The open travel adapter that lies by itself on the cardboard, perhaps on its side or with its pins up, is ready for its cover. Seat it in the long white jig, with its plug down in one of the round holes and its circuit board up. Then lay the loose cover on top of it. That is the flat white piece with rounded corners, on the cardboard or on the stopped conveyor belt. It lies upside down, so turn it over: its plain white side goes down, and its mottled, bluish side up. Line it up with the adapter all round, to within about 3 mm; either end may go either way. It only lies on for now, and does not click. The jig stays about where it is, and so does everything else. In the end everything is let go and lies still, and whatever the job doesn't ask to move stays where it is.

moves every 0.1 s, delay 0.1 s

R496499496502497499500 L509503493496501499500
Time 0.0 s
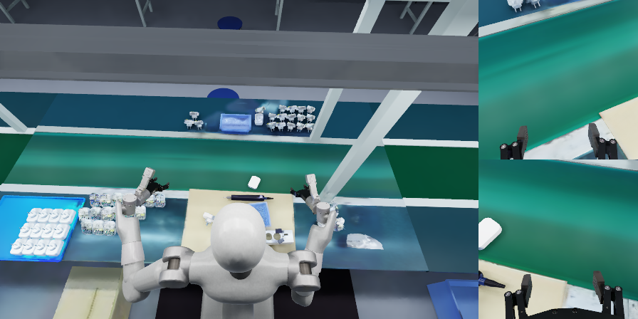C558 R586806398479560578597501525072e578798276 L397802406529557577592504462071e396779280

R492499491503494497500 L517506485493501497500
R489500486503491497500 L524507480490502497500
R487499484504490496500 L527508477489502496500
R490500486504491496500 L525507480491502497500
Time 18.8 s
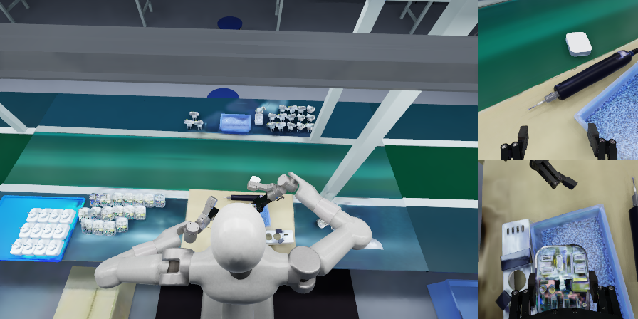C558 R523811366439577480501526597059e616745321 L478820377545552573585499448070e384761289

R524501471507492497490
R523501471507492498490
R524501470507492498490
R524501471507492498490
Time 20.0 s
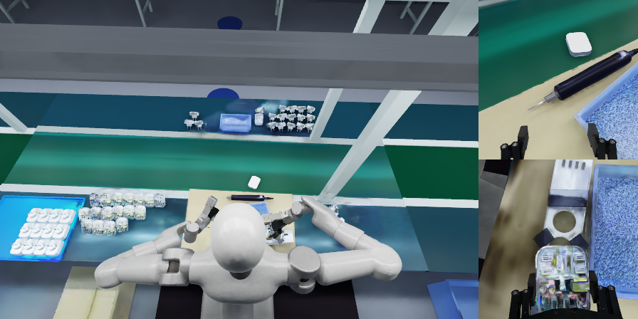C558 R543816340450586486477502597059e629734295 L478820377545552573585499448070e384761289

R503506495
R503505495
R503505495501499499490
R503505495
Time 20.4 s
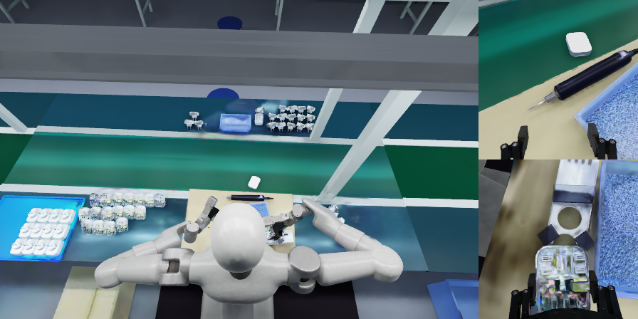C558 R544818339451586487475501597059e630734293 L478820377545552573585499448070e384761289

R501503495
R500502497
hold
hold
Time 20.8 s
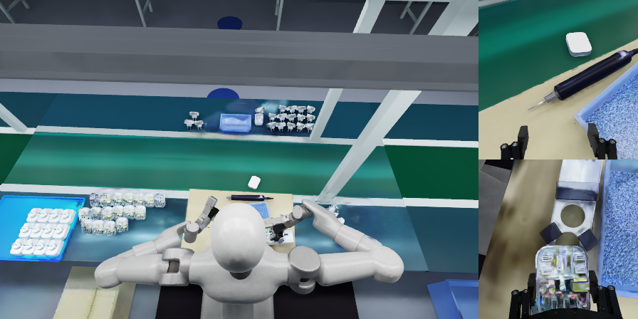C558 R545819338452587487474500597059e630734293 L478820377545552573585499448070e384761289

hold
R500503500
R500506502
R501509502
R501512501
R500512500
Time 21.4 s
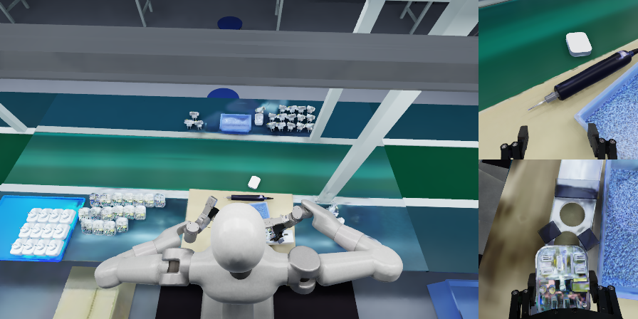C558 R545822338452587487474500597059e629735294 L478820377545552573585499448070e384761289

R500510499
R500508499
R500506500
R500505500
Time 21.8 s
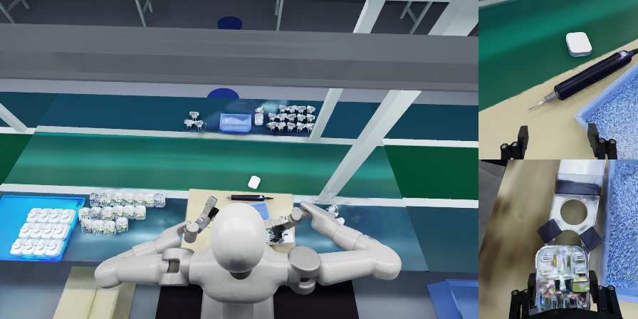C558 R545825338452587487474500597059e629736295 L478820377545552573585499448070e384761289

R501504500
R501504500
R500504501
R500504500
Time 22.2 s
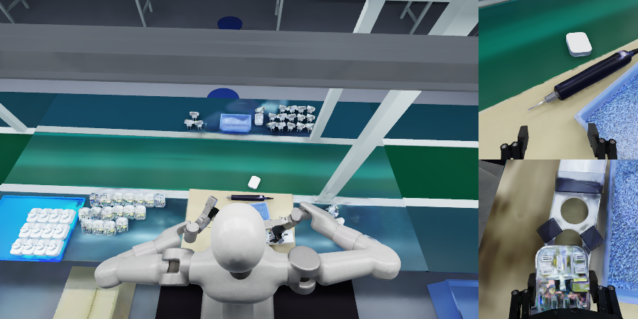C558 R545827338452587487474500597059e629736295 L478820377545552573585499448070e384761289

R500504500
R501504500
R501505501
R500503501
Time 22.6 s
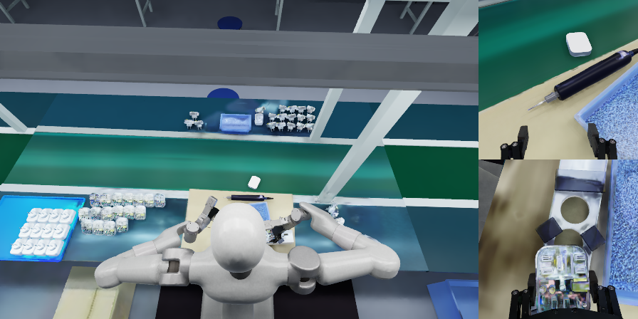C558 R545828338452587487474500597059e629737296 L478820377545552573585499448070e384761289

R500501500
hold
hold
R500504500
R500508500
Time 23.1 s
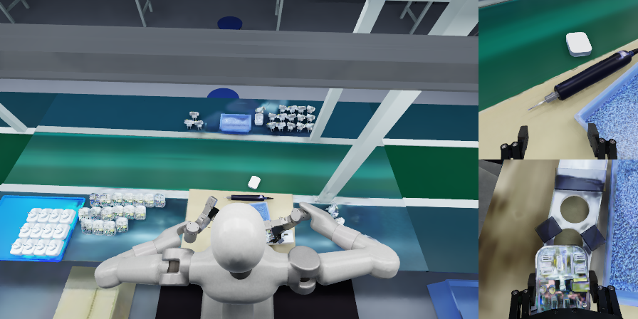C558 R544829338452587487474500597059e629737296 L478820377545552573585499448070e384761289

R500508500
R501507500
R501504500500499500514
R500502500500499500514
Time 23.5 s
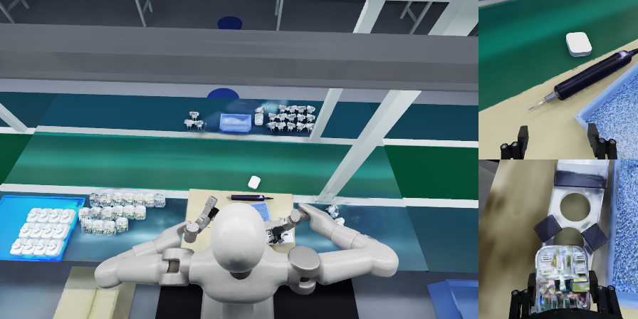C558 R545831338452587487474500597060e628738297 L478820377545552573585499448070e384761289

R500501499500500500510
hold
hold
hold
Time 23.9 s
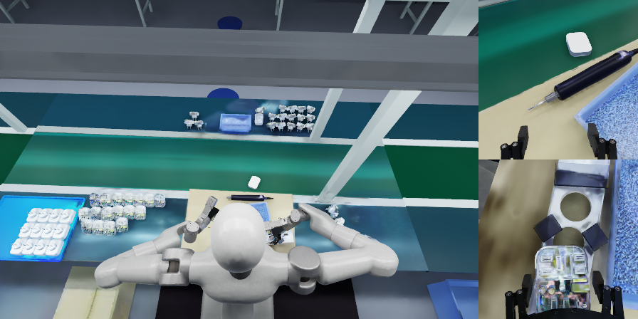C558 R545832338452586487474500596070e629738296 L478820377545552573585499448070e384762290

hold
R505490502 L508500507498500501500
R510480503 L516500514496499502500
R510473508502499502500 L524497521496498502500
R508471510504499503500 L527497524495498503500
R506476509505499502500 L524496521496499502500
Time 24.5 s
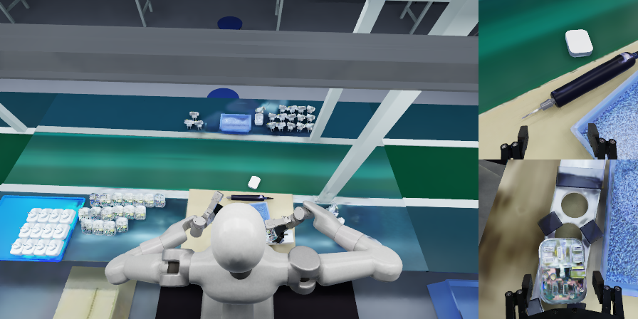C558 R548824339450586487473499596070e630735293 L484821383542559570586499449070e390770295

R502483511507498505500 L524496522496499502500
R499488514510497507500 L526500523495499503500
R501492515510498506500 L526497522496499502500
R501492515509498507500 L525500521496498502500
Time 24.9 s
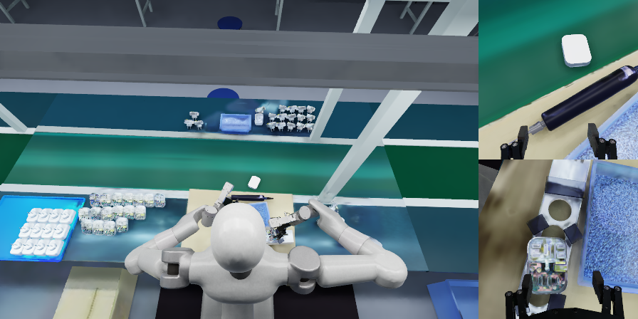C558 R548818343444583495470485594070e630732288 L494821391538565566587499451070e403780305

R501492516510498508500 L527502523495498503500
R502493514510498506500 L526501520495499502500
R501493513509498506500 L526502521495499502500
R500492515510497507500 L526505523495499503500
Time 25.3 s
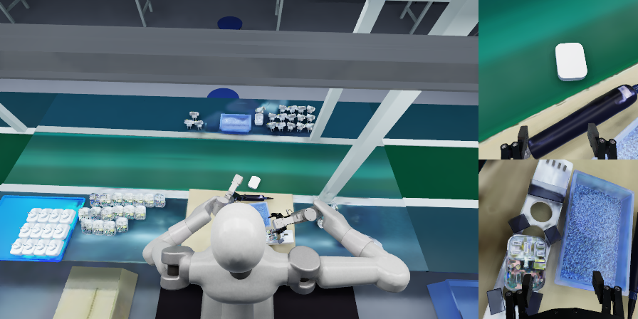C558 R547814349436577504468468589070e631730285 L504822399533572561588499453070e417786316

R501494513509498506500 L525503520496499502500
R501494513509498507500 L524505519495499503500
R501493514510497508500 L526508521494498504500
R501494513509498506500 L524506519495499503500
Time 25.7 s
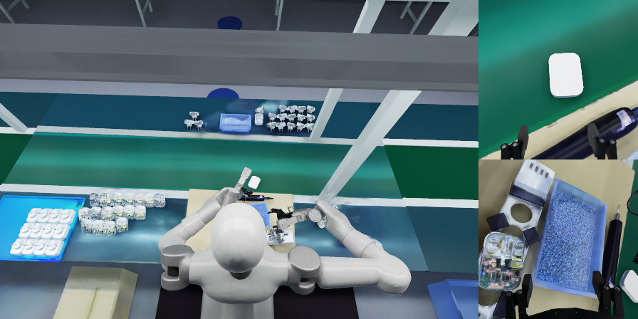C558 R547811355428568512468452582070e631730285 L514825408528577557590500456070e431786325

R500493515510498507500 L522506516496499502500e523486524
R499490517513496510500 L520508516496499502500e521483525
R501495511508498506500 L511503511
R501496511507498506500 L504500503
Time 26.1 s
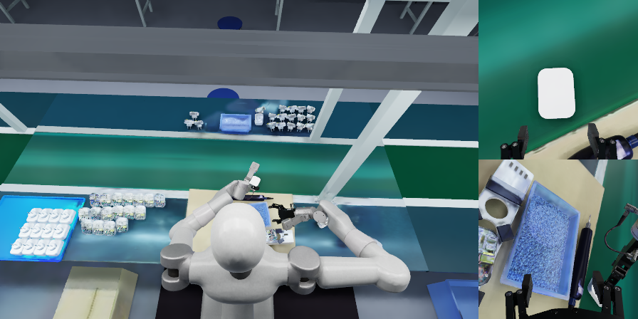C558 R547807361420557519471436571070e631731285 L523828414525581552590500457070e442781333

R499492515510497508500
R500495512507498506500 Le495492507
R499496509506498505500 Le494491509
R499495509507498505500 L497499503
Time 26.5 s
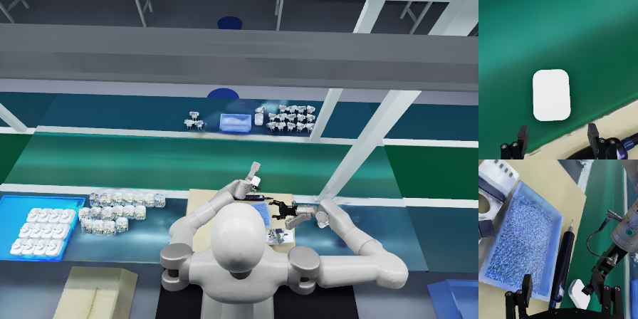C558 R547804365415547522475426562070e630732288 L524828414525582552590499457070e442780335

R499496509506498504500
R500496508505498503500 L501501498
R500496507504499503500 L501501498
R500497506504499503500 Le495492507
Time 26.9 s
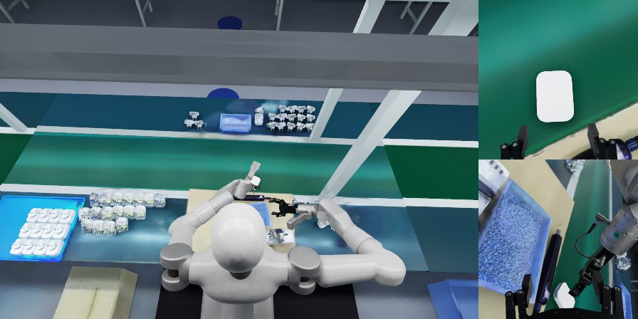C558 R546802368412541523477419554070e630734290 L523828414525582552590500457070e442779336

R500497506504499503500 Le495491508
R499496507504499503500 L498498503
R499497506503499502500
R500499504
